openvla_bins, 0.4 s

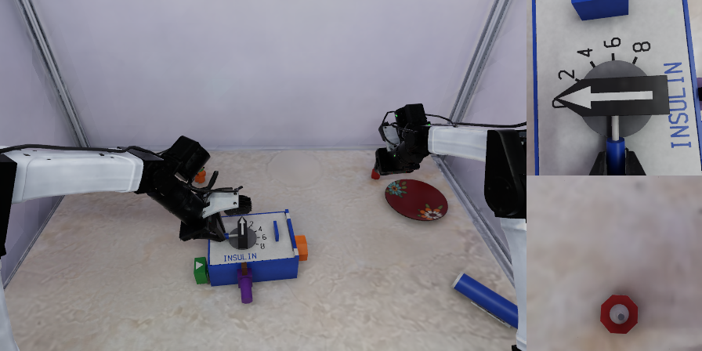R 339 -21 964, -7 24 97, 99 -10 10, 41. L -93 125 740, 50 59 64, 6 71 -70, 12. Camera 665, 0 -77 -64

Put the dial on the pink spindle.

128 128 128 128 128 128 110 138 128 129 128 128 128 17
